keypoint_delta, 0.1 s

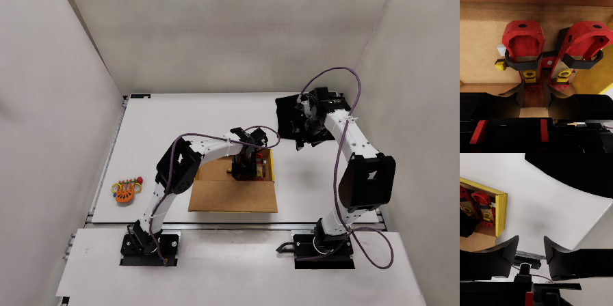R 270 781 541, -10 94 33, 97 1 26, 55. L 34 912 470, 1 99 13, 100 -1 -3, 44. Camera 946, -2 84 54, 100 2 0

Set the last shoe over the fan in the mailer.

R500500500504500502495500499 L501502501458500502542500499
